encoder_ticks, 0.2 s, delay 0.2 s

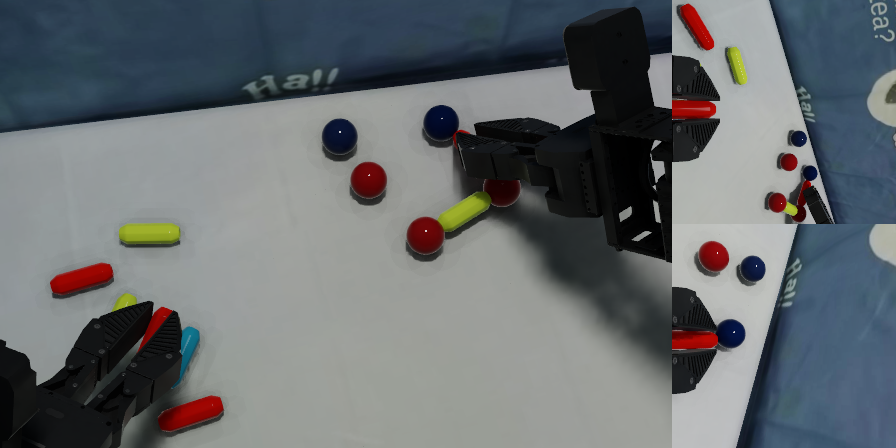R joints -4 -30 1 -119 -55 67 -12, 505 -200 32, 63 33 -70, 30 -94 -17, 18. L joints 19 17 -1 -143 -4 56 -37, 399 114 67, 65 -53 -55, -62 -79 3, 17. Camera 147 34 761, 39 -11 -91, -27 -96 0
2005,1705,2057,689,1420,2812,1908,18,2270,2237,2040,426,2007,2687,1627,17

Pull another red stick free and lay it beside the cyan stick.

2005,1705,2057,689,1420,2812,1908,0,2336,2233,2090,381,1981,2688,1620,0
